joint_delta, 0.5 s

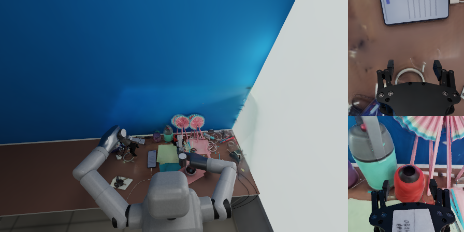R joints 64 33 -95 -98 83 -6 -61, 578 -80 106, 94 7 -34, 7 -100 0, 69. L joints -110 45 128 -71 -41 5 -71, 481 270 122, -4 -30 -95, -99 11 0, 69. Camera -114 -8 1189, 67 -4 -74, -7 -100 -1

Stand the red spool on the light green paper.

R492482497545498492526501 L500500500500500500500501
